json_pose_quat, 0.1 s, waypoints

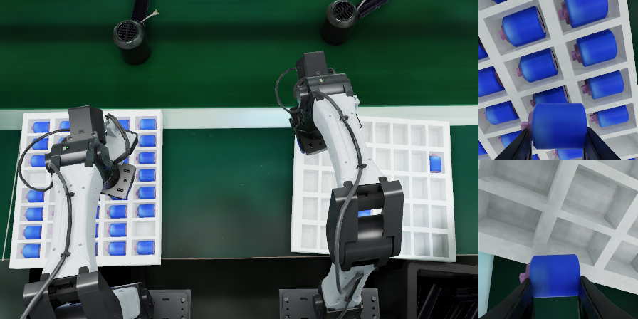R 350 -157 86, -4 0 -100, -94 -33 4, 33. L 255 245 107, 6 2 -100, -27 -96 -3, 36. Camera 49 -9 1060, 26 0 -97, -1 -100 0
{"right": {"position": [0.350, -0.157, 0.086], "rotation": [0.012, 0.814, -0.580, -0.015], "gripper": 0.033}, "left": {"position": [0.255, 0.245, 0.107], "rotation": [0.014, -0.990, 0.137, -0.026], "gripper": 0.036}}

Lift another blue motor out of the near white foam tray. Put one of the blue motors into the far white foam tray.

{"right": {"position": [0.351, -0.131, 0.106], "rotation": [-0.004, 0.822, -0.570, 0.005], "gripper": 0.022}, "left": {"position": [0.256, 0.271, 0.107], "rotation": [0.017, -0.988, 0.151, -0.029], "gripper": 0.024}}
